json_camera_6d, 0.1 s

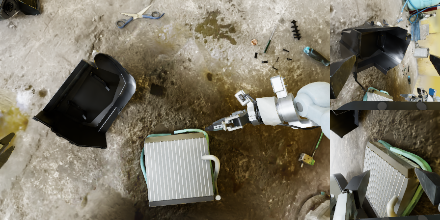R 148 51 770, -79 26 55, 52 -19 83, 67. L -355 71 570, 35 -72 60, 48 -40 -78, 100. Camera 878, 11 -14 -98
{"right": {"position": [0.148, 0.051, 0.770], "rotation": [-0.320, -0.947, -0.021, 0.520, -0.194, 0.832], "gripper": 0.067}, "left": {"position": [-0.355, 0.071, 0.570], "rotation": [-0.799, -0.564, -0.206, 0.485, -0.404, -0.776], "gripper": 0.100}}

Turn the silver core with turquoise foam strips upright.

{"right": {"position": [0.177, 0.068, 0.787], "rotation": [-0.306, -0.949, 0.072, 0.506, -0.098, 0.857], "gripper": 0.073}, "left": {"position": [-0.355, 0.071, 0.570], "rotation": [-0.800, -0.563, -0.207, 0.484, -0.404, -0.776], "gripper": 0.101}}
